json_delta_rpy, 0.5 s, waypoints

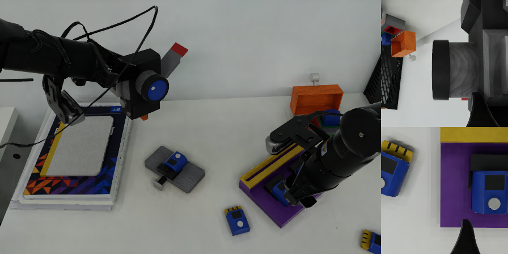R 314 -148 75, 21 16 -96, 61 -80 0, 53. L 467 158 237, 51 -65 -57, 76 64 -6, 38. Camera 6 29 581, 67 3 -74, 0 -100 -4

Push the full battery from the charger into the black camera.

{"right": {"position": {"x": 10.7, "y": 7.1, "z": -43.9}, "rotation": {"roll": 0.1, "pitch": 0.0, "yaw": 0.0}, "grip": 0.54}, "left": {"position": {"x": 0.1, "y": -0.1, "z": 0.1}, "grip": 0.22}}
